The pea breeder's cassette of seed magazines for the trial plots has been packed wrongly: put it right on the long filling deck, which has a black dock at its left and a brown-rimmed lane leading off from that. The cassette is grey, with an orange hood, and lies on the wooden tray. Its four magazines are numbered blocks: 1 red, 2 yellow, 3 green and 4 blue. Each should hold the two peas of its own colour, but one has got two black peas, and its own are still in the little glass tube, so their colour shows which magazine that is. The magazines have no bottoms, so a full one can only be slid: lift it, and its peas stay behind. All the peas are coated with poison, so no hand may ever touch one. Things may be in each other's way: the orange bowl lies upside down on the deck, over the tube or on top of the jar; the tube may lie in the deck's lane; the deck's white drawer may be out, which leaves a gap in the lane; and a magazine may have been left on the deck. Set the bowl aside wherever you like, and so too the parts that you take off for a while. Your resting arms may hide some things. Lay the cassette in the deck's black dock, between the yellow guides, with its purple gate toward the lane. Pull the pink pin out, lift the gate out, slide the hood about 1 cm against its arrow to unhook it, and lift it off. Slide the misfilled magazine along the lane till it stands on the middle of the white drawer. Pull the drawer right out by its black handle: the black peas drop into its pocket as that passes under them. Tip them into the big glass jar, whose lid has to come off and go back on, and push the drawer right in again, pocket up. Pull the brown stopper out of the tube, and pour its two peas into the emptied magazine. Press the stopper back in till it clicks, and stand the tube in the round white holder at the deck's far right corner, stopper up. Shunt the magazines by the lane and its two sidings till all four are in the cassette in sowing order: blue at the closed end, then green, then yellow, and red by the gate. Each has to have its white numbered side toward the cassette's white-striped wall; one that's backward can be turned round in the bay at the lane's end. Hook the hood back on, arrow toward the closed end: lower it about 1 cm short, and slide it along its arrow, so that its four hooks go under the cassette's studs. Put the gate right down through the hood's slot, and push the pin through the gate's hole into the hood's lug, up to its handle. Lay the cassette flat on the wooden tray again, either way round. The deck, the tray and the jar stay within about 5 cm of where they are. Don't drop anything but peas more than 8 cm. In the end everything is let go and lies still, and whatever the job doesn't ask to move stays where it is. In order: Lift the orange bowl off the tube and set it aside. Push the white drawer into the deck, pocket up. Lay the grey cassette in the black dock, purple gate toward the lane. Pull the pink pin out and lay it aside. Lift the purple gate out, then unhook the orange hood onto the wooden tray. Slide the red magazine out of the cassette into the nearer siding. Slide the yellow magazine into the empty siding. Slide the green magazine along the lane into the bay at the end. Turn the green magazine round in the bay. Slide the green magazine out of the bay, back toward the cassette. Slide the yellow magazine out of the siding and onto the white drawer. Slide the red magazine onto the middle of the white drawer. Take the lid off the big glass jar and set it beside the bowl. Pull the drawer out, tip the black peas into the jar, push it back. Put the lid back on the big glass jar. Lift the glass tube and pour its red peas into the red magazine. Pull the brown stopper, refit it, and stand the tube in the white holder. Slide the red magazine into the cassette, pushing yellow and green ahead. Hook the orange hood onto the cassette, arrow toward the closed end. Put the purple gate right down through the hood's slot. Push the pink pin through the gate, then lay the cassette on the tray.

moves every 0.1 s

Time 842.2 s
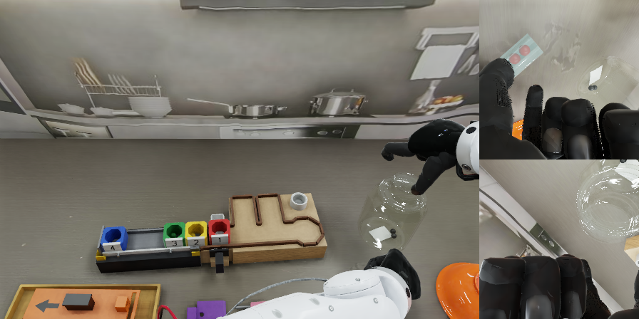C543 R584622375499600500518500402073e613566262 L566664331500600501573500569033e467603276

hold
hold
L500507500
L499514500
L497519499499501501500
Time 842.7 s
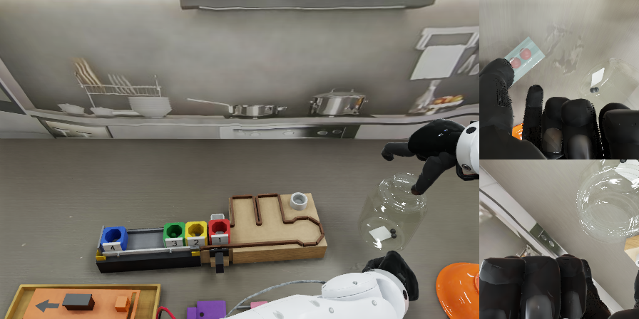C543 R584622375499600500518500402073e613566262 L566667331500600501573499568033e468603275

L498520498
L499513498500500500466
L499506498500500500466
L499502498499500500482
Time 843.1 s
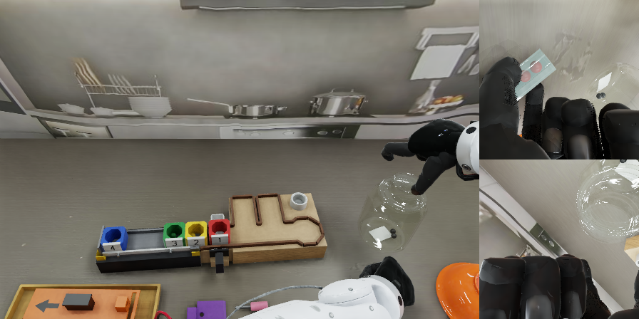C543 R584622375499600500518500402073e613566262 L566671331500600501573499568022e469603275

L499502498499500501482
L499502499500500501482
L491489501499497499490
L484476503498495496490
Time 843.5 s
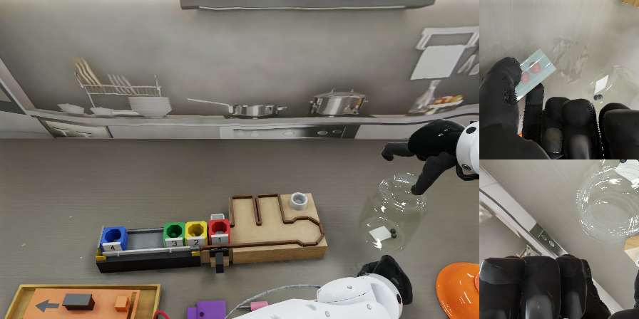C543 R584622375499600500518500402073e613566262 L563668331501600500571499570022e466605275

L484472504498494495490
L480477505498492494490
L473482506497489492490
L472487506497490492490
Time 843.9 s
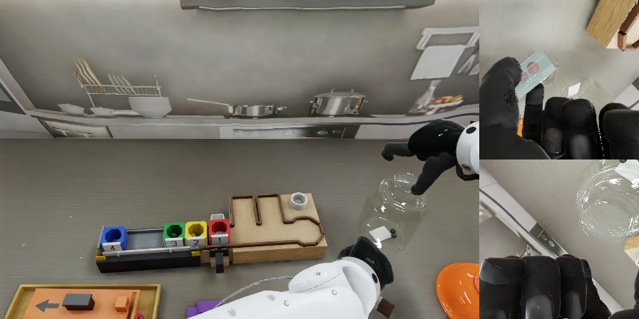C543 R584622375499600500518500402073e613566262 L554659334510599498562496579022e454609275

R486499494499500506496 L473486505497490492490e471508497
R473498488498501512500 L471484506497489492490e471507496
R473498488499501511500 L472486507498490493490
R473498488499501511495 L472487506497490493490
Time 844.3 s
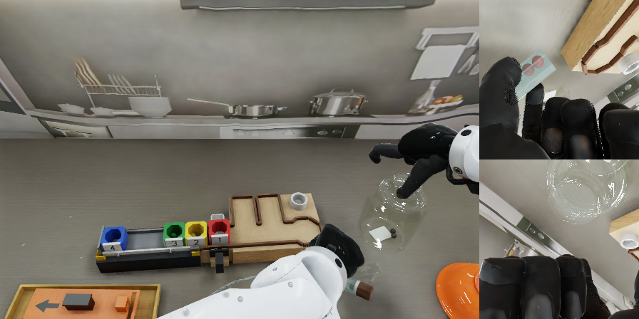C543 R574622371484599498517501401070e613566260 L542653336521598496549493587022e443612273

R469497487499501512495 L470485506497489492490
R472497488499500511500 L472486506497489493490
R472498487498500512495 L473487505497489493490
R470497487498502513495 L471485506497489492490
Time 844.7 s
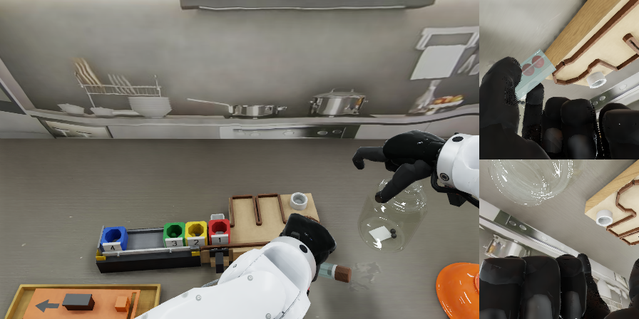C543 R562620366466594496515501401062e614567258 L531647339532595496533492594022e435614269

R472498488499501511500 L471487507497490493490
R471498487499501511495 L471486507497490493490
R470498487499501512495 L469485507497489492490
R472498487499500511500 L472486506498489493490
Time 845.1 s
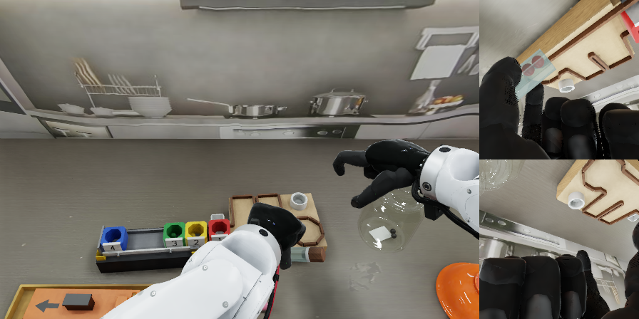C543 R550619361451587495513502401056e614568257 L519642342542591498518493598022e427615264

R472498487498501512495 L472487506498489493490
R468497487498502513495 L470485506497489492490
R471498488499501511500 L470487507497490494490
R469498487499500512495 L471486507497489493490
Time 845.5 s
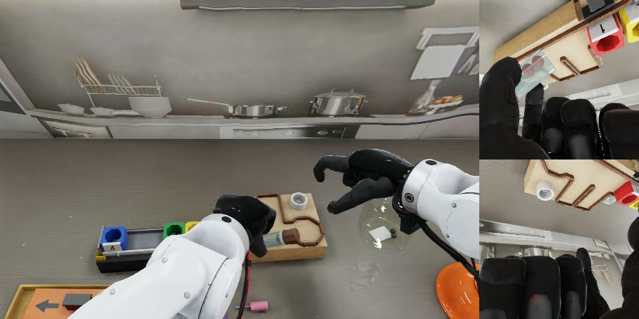C543 R538618356436577494511501401049e614570256 L508636345551586502502496600022e422615260

R470498487498501512495 L471486507497489493490
R471499487498501511500 L473487506498490494490
R482499492499500507500e497510498 L484492503499494496490
R486499494500500505495e497510498 L494498500
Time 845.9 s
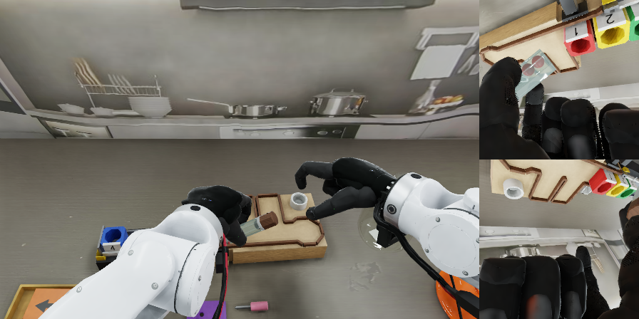C543 R529617352427568493510501400043e613574256 L500632347557582506491499600022e420615257

R486498495500501506495
R485499494499500506500
R488499495499500505500
R490498496500501504500
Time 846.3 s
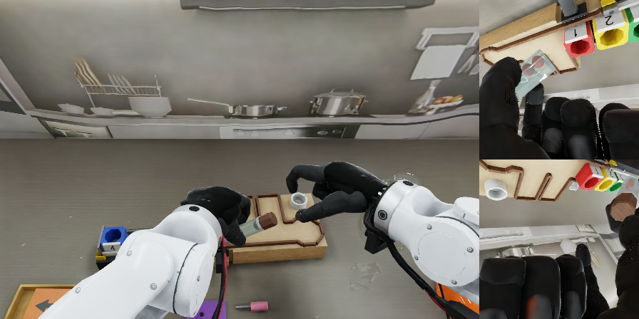C543 R524617350422562493509500400039e612576255 L499632347557582506491499600022e419615257

R492499496500501503500
R492499496500500503500
R492499497500500503500
R492499497499500503500
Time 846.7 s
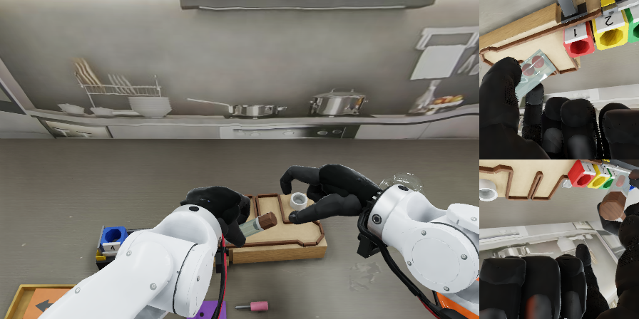C543 R521617348419559493509500400039e612577255 L499632347557582506491499600022e419615257

R494500498
R497500499
hold
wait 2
R493506498502502501500
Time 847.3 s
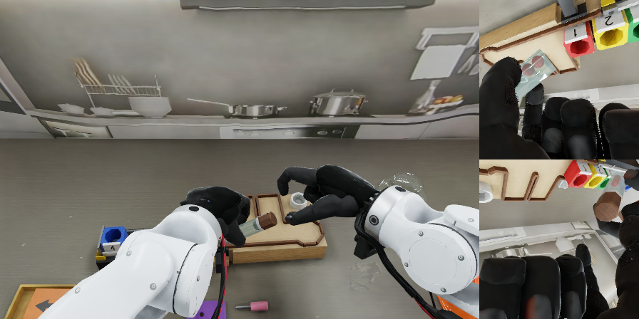C543 R520617348419558494508501400039e611578256 L499632347557582506491499600022e419615257

R487511497502503501500
R488511495
R490508497501501500500
R491508498
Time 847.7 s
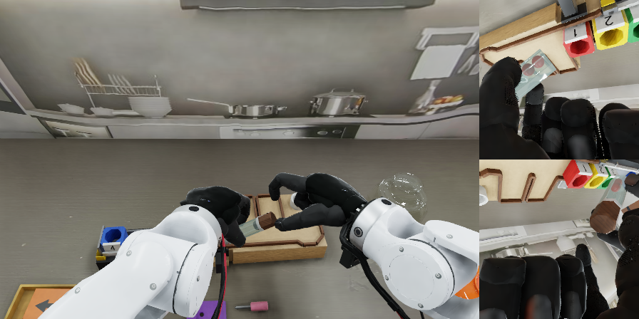C543 R516620347418558497506503400039e609581256 L499632347557582506491499600022e419615257

R490509496500501500500
R493506498501502500500
R494505499
R493505499
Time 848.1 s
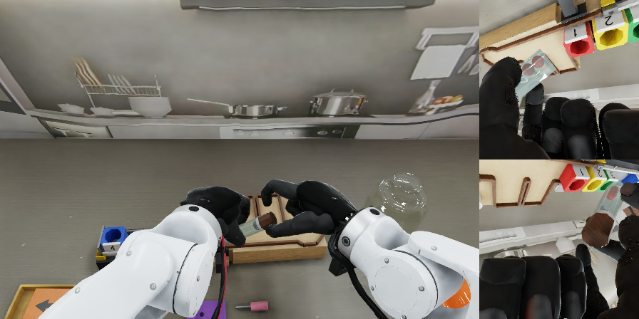C543 R513623347418558499504504400039e608584257 L499632347557582506491499600022e419615257

R494505500
R494505500
R496504500
R498502500500500500463
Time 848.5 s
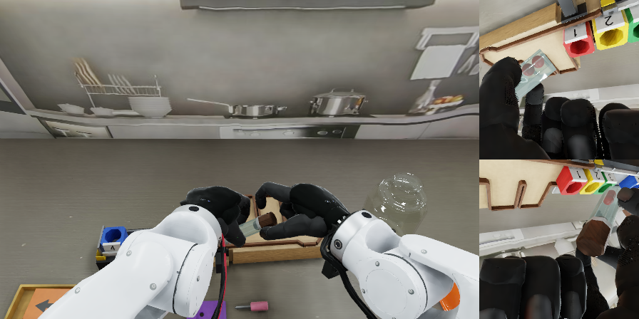C543 R510624346418558499504504400030e606585258 L499632346557582506491499600022e419615257

R500501500500500500463
R501501500500500500484
R501501500500500500484
R501501500500500500484
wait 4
R502500500 L496502501
R503499500 L492505501
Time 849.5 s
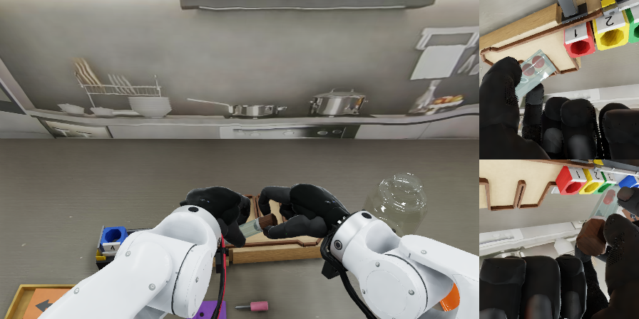C543 R511624346418557499504504400020e607585257 L499632346557582506491499600022e419615257

R509494501 L481510505500499504490
R515490501 L473514510499498507490
R515487501 L471514515499498511490
R513487501 L471511519499498514490
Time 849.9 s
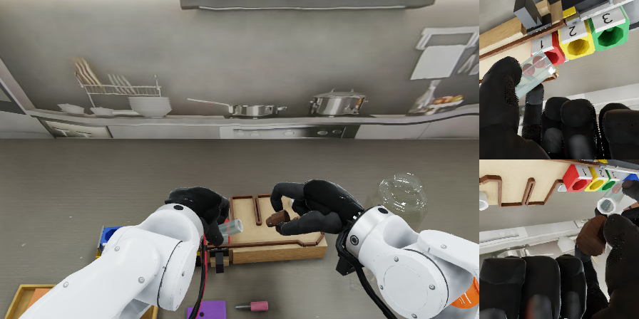C543 R516621346418557499504503400020e609582255 L488637351547588507488499599022e415614258

R509490501 L479506516500498511490
R504494501 L482506514500498510490
R500497500 L482508513499499510490
R499497500 L482507513499499510490
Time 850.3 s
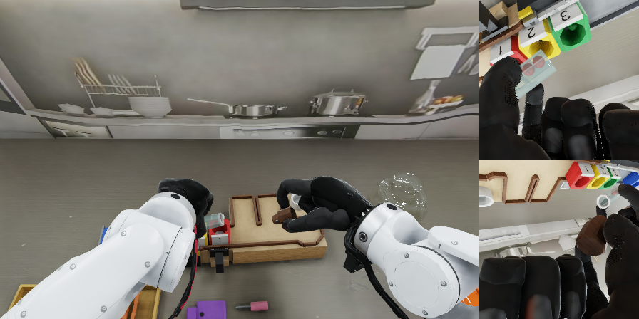C543 R518620347418558499504504400020e610580255 L480640357533594507486497599021e414611263

R499497500 L486505510499499508490
R499498500 L493507508499499504490
L496509507500500503490
L498509505
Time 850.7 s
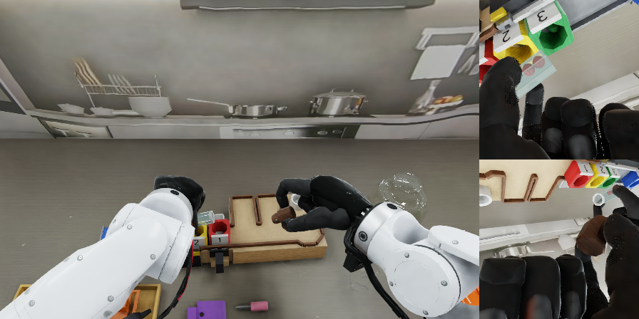C543 R518620346418557499504504400020e610580255 L476643360526596508485496599021e414610265

L499507504500500502490
L499506503
L500506503
L499506504499500501490
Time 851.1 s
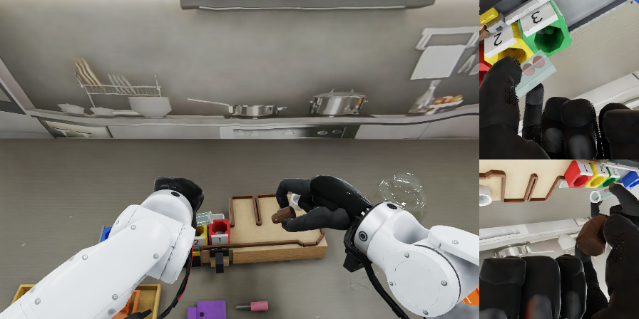C543 R518620346418557499504504400020e610580255 L475645362524597508484496599021e414610266

L499505503
L500503502
L502502500
L502500499
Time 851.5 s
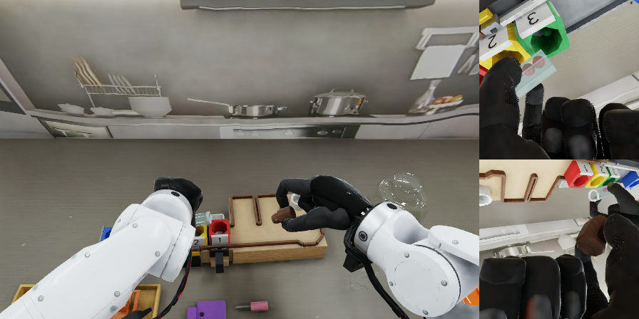C543 R518619346418557499504504400020e610580255 L474646363524597508484496599021e415610267

L502500499
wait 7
L502502500500499507490
L502505500499498514490
L506505500499499515490
L504505501500499515490
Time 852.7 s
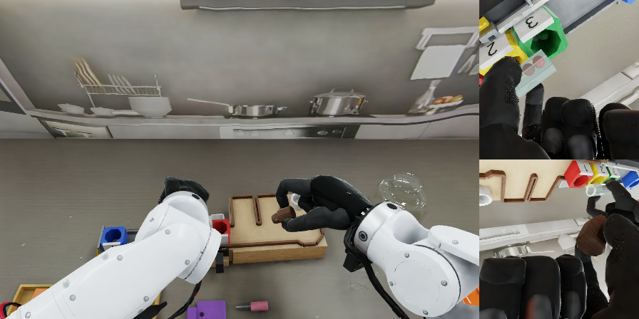C543 R518619346418557499504504400020e610580255 L475648363505600507483494598021e420609271

L504501501499499515490
L504498500499500515490
L505494502499500515490
L505496501499500515490
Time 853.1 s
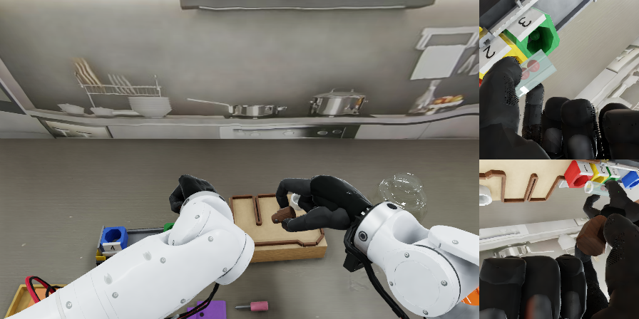C543 R518619346418557499504504400020e610580255 L476647363483598505483492598021e426607277

L506495501499500515490
L505496500498500516490
L505495501499501516490
L505495502499501515490e524499504
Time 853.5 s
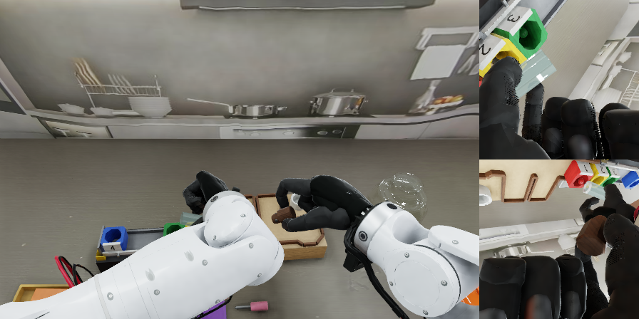C543 R518619346418557499504504400020e610580255 L478645363460592503486490599021e434605282

L503498501499500509490e516502500
L501502499
L498502499
hold
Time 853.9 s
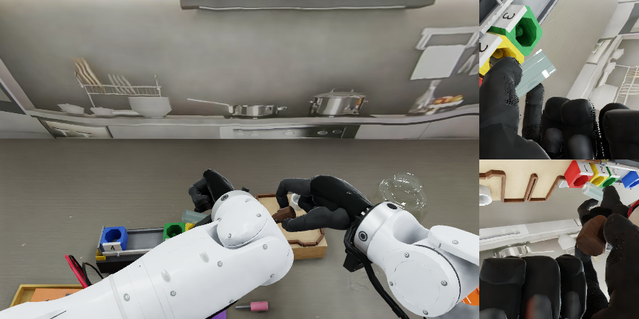C543 R518619346418557499504504400020e610580255 L479645363456590503486491599021e438605282

hold
hold
hold
hold
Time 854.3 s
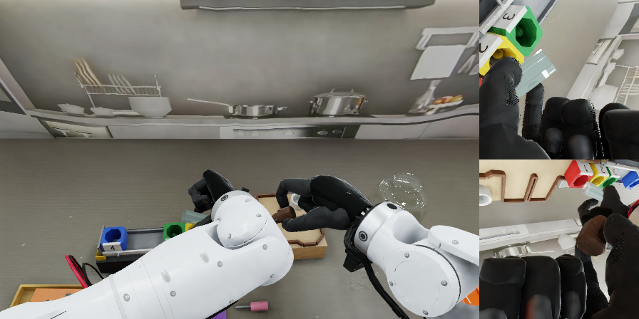C543 R518619346418557499504504400020e610580255 L479645363456590502486491599021e437605282

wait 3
L497495500501501492490
L495490500501501485490
L495486500501501482490
L499486499501502482490
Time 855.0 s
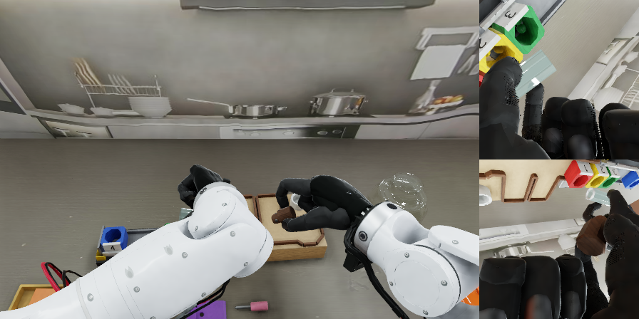C543 R518619346418557499504504400020e610580255 L478641363475597503487493599021e430607279

L504489495502501482490e486510482
L509492491502500482490e492512480
L514495487501501481490
L514494487501501482490
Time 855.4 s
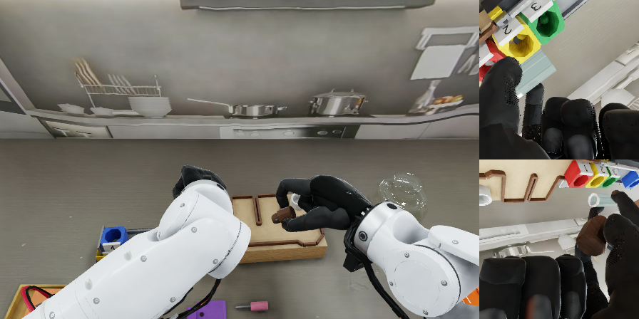C543 R518619346418557499504504400020e610580255 L482638359501600506487495599021e426610272

L514494487501501482490
L515495487501501482490
L515495487501500482490
L515495486501500482490
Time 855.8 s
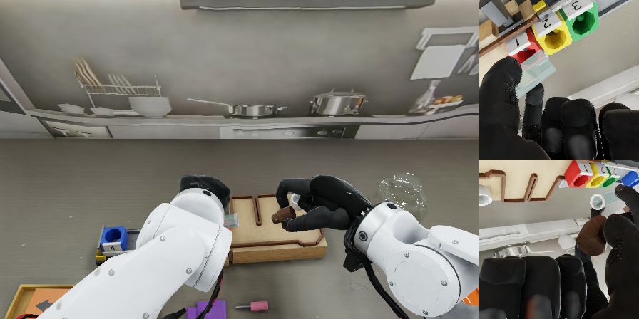C543 R518619346418557499504504400020e610580255 L489636354527596507487497599021e423614264

L515495486501501482490
L514496487501501482490
L514496488501500483490
L513496489501500486490
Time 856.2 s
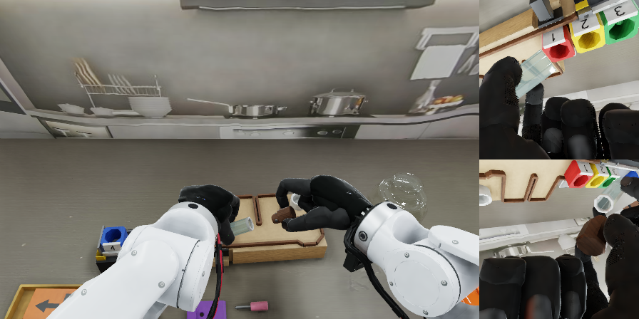C543 R518619346418557499504504400020e610580255 L495634349550586508488498599021e423617256

L511496491500500489490
L515491494500500492490
L520486496501500494490
L515489498501500497490
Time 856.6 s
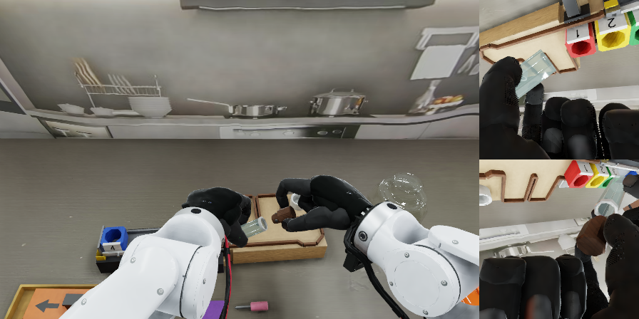C543 R518619346418557499504504400020e610580255 L501631346559581508488499599021e425618253

L506495499
L501498501
L502498500
L502498500
L501498500
L501498501
L501498501
L501498501
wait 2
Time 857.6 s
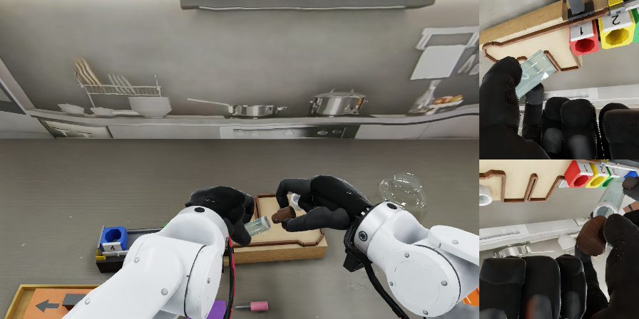C543 R518619346418557499504504400020e610580255 L502631346559581508487499599021e426618253

hold
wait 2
L503499500
L506498500501501499490
L506498500
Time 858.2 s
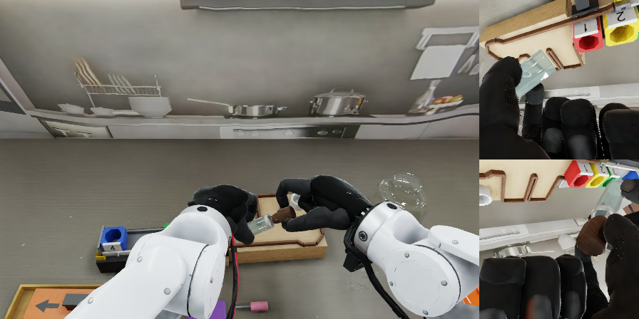C543 R518619346418557499504504400020e610580255 L503630346560580509488498599021e427618254

L505498500
L505497500
L505496500
L505496500
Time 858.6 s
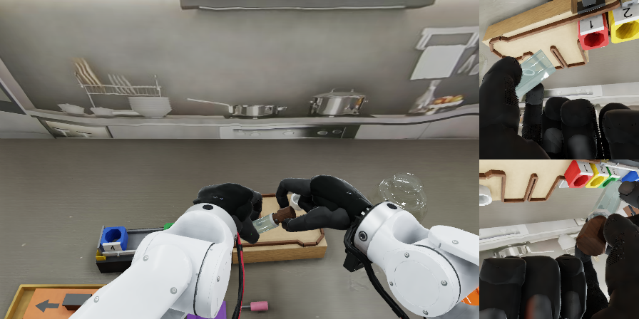C543 R518619346418557499504504400020e610580255 L505629346560580508488498599021e428618255

L505496500
L505497500
L506496500
L506496499
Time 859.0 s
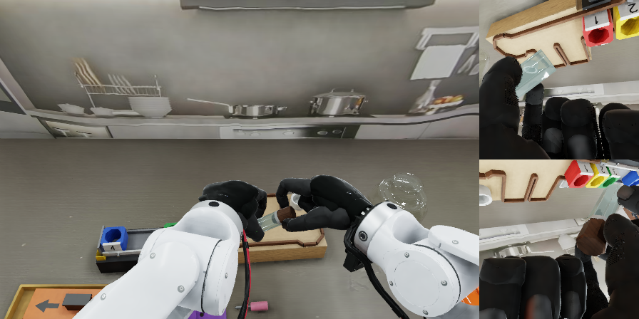C543 R518619347418557499504504400020e610580255 L507627347559580509488498599021e429618256

L505496499
L507496499
L506496499
L505496499
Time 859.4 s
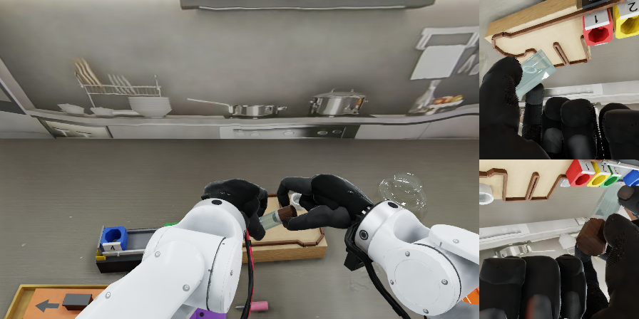C543 R518619347418558500503504400020e610580255 L507627347559580509487499599021e430618256

L505497498
L505497498
L505497498
L505497498
L505497498
L505497498
L504497498501501499514
L504497498
R499501499 L504498498501501499519
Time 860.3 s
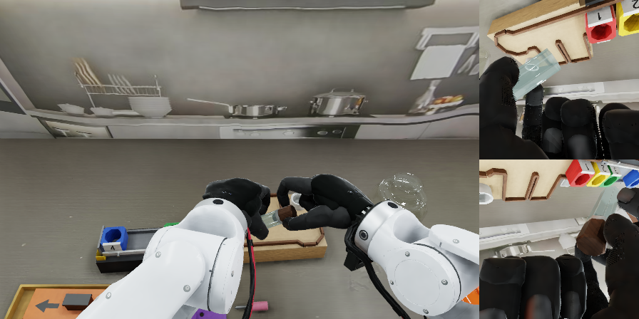C543 R518619347418558499504504400020e610580255 L508626347560580509488498599029e430618257

L500501499500501500511
L486495499499501504506
L472488500499500507500
L475485503501499506500
